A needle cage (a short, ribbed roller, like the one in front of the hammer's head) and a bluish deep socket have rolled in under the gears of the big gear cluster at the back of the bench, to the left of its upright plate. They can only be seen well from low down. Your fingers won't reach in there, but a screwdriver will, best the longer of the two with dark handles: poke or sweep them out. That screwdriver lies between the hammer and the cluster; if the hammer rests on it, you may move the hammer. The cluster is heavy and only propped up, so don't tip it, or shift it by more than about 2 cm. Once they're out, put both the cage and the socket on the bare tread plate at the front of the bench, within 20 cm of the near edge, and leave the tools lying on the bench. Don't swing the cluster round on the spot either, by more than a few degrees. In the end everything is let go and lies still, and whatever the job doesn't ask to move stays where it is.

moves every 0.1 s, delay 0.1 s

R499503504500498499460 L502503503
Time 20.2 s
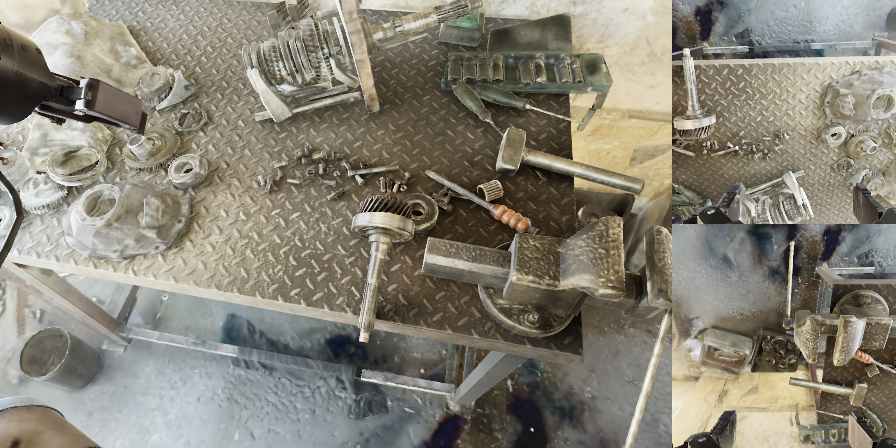C557 R613585306513588547403502524087 L432586344512588547403500524087

R498507508499496499460 L505506505501500499500
R494516520498492497460 L511514512503499498500
R492525529496488496490 L517522518504499497500
R487537544495481493472 L525532528506498496500
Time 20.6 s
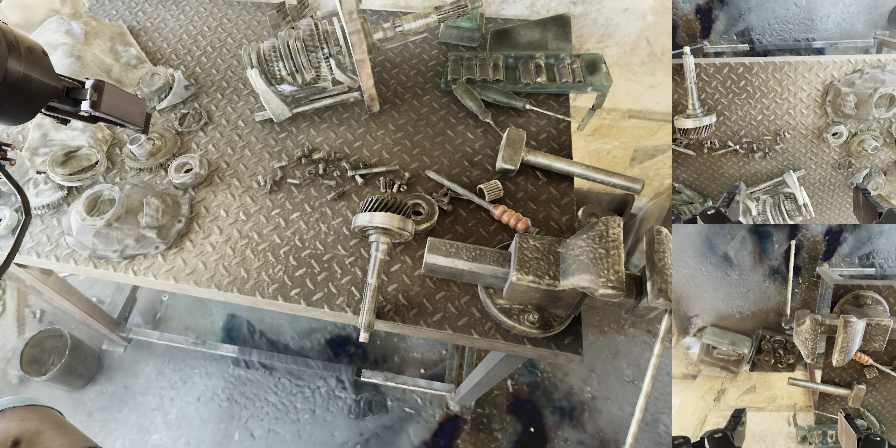C557 R612587309512588546402503519058 L433588346512587548403501524087

R483547556494476492487 L531541535508498495500
R480556567492471490500 L537548541509498494500
R477562575492468489500 L541553545510498493500
R475566580491466488500 L543556547511498492500
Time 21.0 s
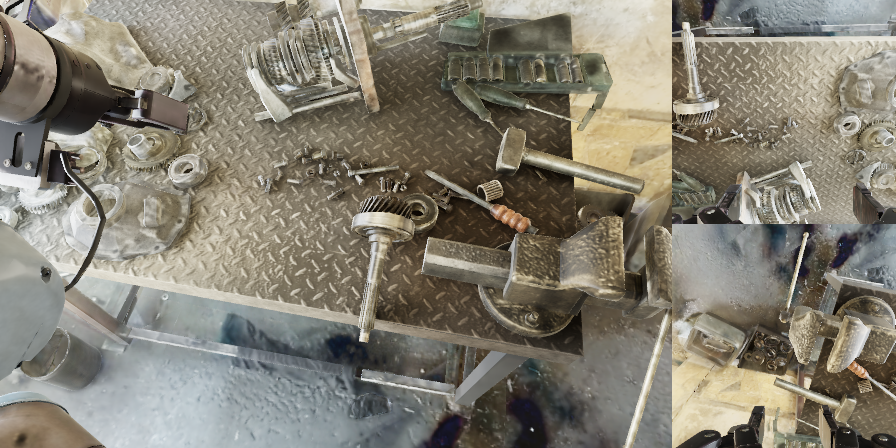C557 R609598322509590543401511498046 L441598354515583554403503523087

R474569582491465488500 L544558548511498492500
R473570583491465487500 L544559548511497492500
R473570584491464487500 L544559548511497492500
R474569584491464487500 L544559548512497492500
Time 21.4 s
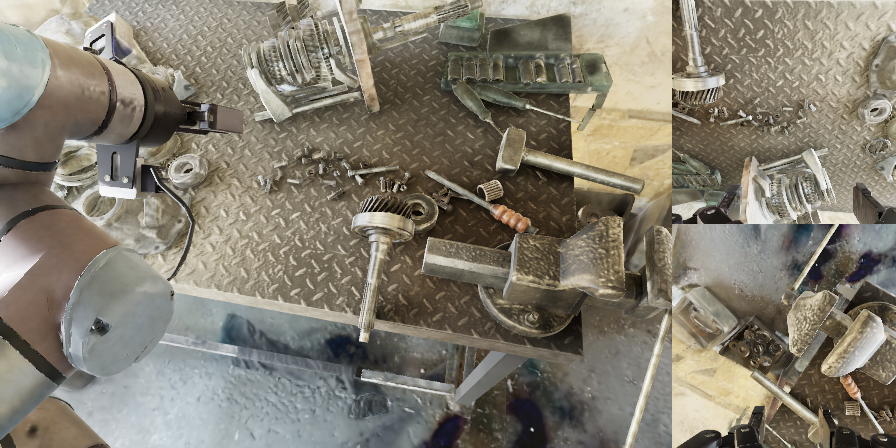C557 R603615342506592538407519469046 L452612366520577561403508521087

R474569584491464487500 L544559548512497492500
R474569584491464487500 L544559548512497492500
R474570584491464487500 L544559548511497492500
R474570585491464487500 L544559548511498492500
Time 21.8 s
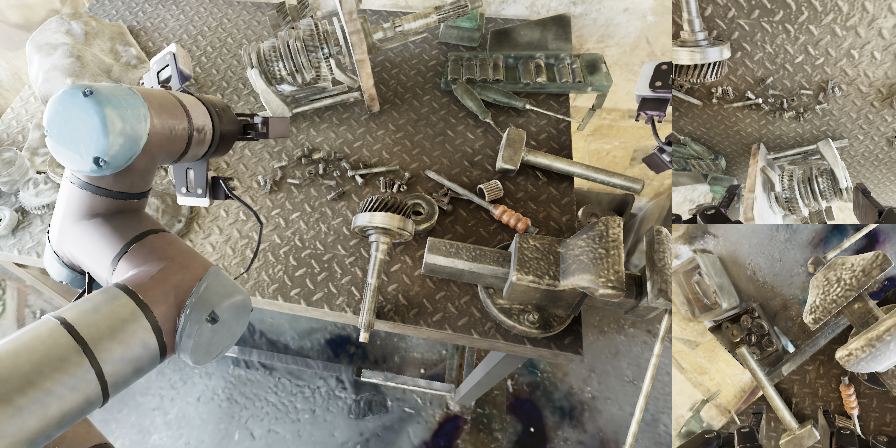C557 R598631362505594533423525441046 L463626378523569569403513520087

R475570585491464487500 L544559548511498492500
R476571581491466488500 L544559548511498492500
R478572578492468489500 L543559548511497492500
R482573569493473490500 L543558547511497492500
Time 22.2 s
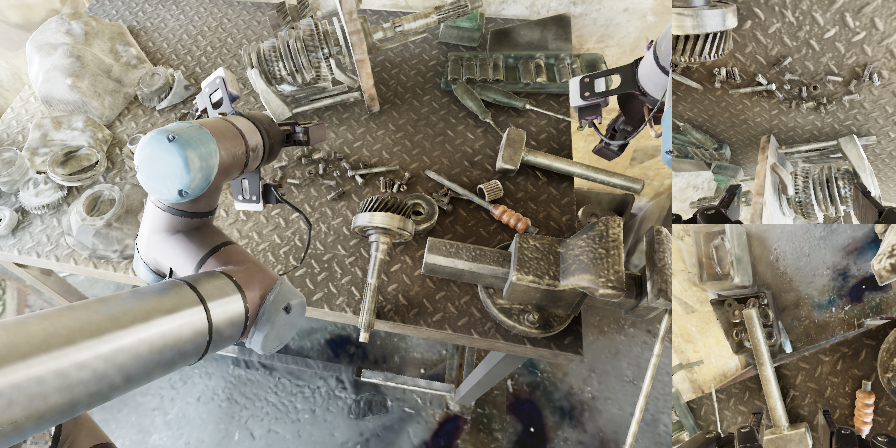C557 R592648382506596527446526420046 L474640390526561575403517519087

R486573561494477492500 L543556547511497492500
R491567548496483494500 L538551542510498493500
R495561537497488496500 L534546537509498494500
R497548525498493497500 L526536529507499495500
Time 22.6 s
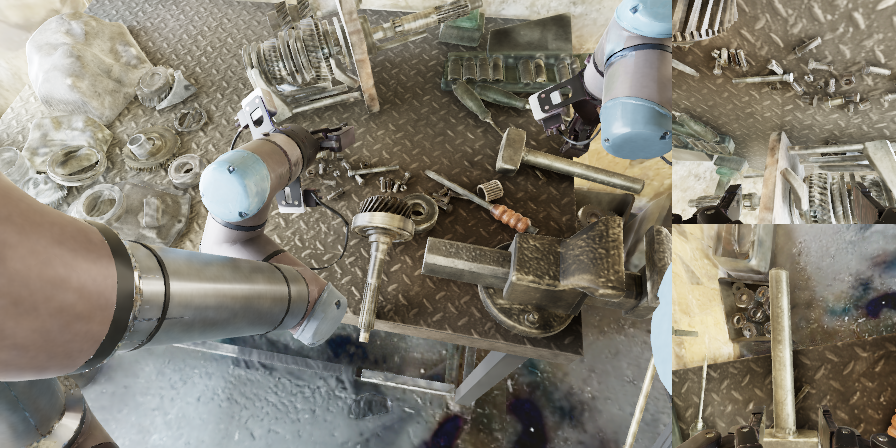C557 R589665396508597523463525410046 L484653401528552581404522519087

R499538517499496498500 L520527522506499496500
R500525510 L513518514504499497500
R500515506 L508510509502499498500
R500508503 L505505505
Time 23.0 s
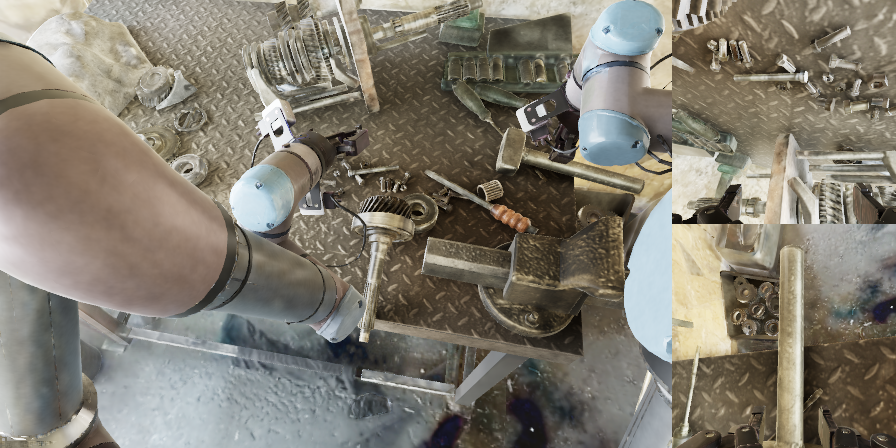C557 R589674400508597523467524409046 L488660406529548583405524519087

R500504502 L503502503
L502501501
hold
hold
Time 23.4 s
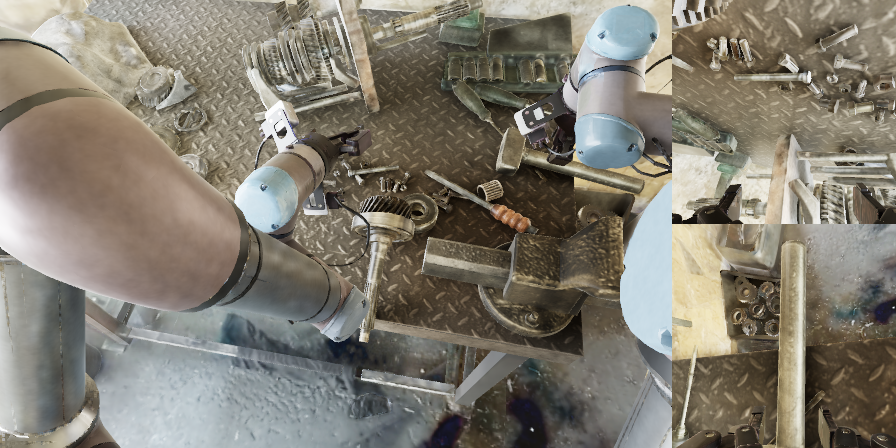C557 R589675400509597523467524409046 L489660406529547583405524519087

hold
hold
hold
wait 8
R501503501499500501500 L504501502498500500460
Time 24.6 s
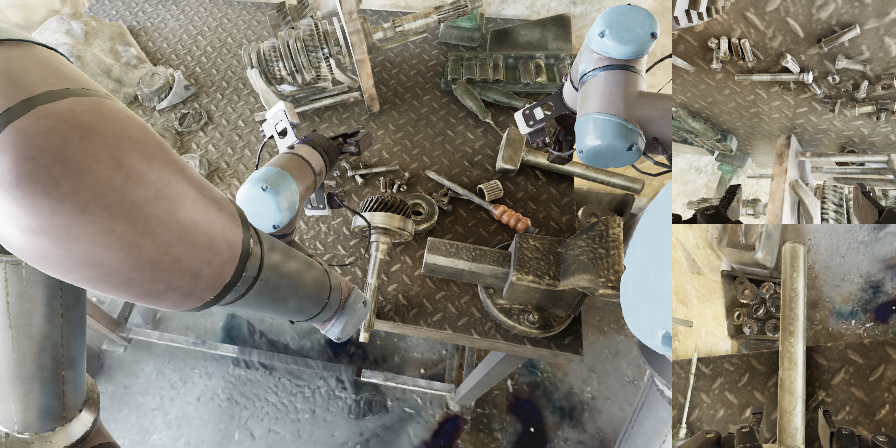C557 R589675400509597523467524409045 L489660406529547583405524519087

R501505501498500501500 L508501503496500499460
R501512503495499502500 L519502507490499497460
R502519505492499503500 L530503510485498495490
R503527506491498503500 L544505515478496493469
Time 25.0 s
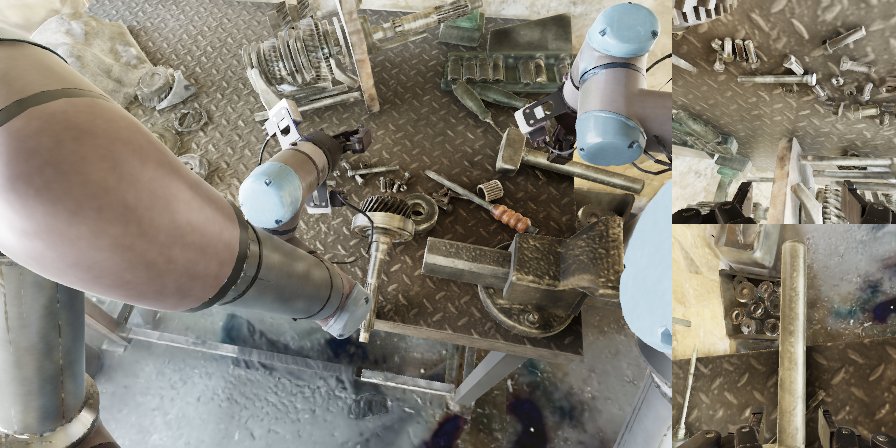C557 R589676401507598521467522408045 L492661407529551581405526517058

R503532507490498504500 L557506519472495491483
R503534507492499503500 L566507522467494490494
R503534506494499502500 L572507523464493489494
R502531505496500501500 L576507525462493489500
